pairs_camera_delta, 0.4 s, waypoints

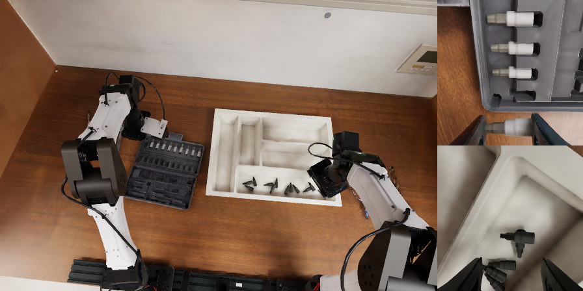R 316 119 807, -3 31 95, 46 85 -26, 45. L -264 -34 879, -2 40 91, -19 90 -40, 33. Camera 845, 2 -43 -90

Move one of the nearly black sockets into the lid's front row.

R: position x=+0 y=+1 z=+3 rotation rx=-0.6 ry=+0.0 rz=+0.1 grip=-1 | L: position x=+0 y=+0 z=+0 grip=-6
